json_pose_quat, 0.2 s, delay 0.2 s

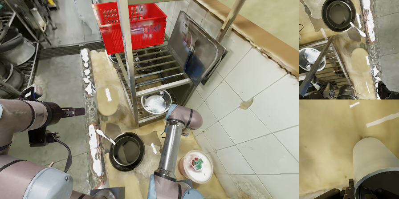R 580 -440 132, 0 -50 -86, 100 -3 2, 8. L 377 276 972, 49 -2 -87, 1 100 -1, 88. Camera 133 -9 1432, 53 -8 -85, -8 -100 4
{"right": {"position": [0.580, -0.440, 0.132], "rotation": [0.188, 0.696, 0.669, -0.180], "gripper": 0.008}, "left": {"position": [0.377, 0.276, 0.972], "rotation": [0.252, 0.003, 0.968, -0.007], "gripper": 0.088}}

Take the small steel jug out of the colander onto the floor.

{"right": {"position": [0.580, -0.441, 0.123], "gripper": 0.003}}
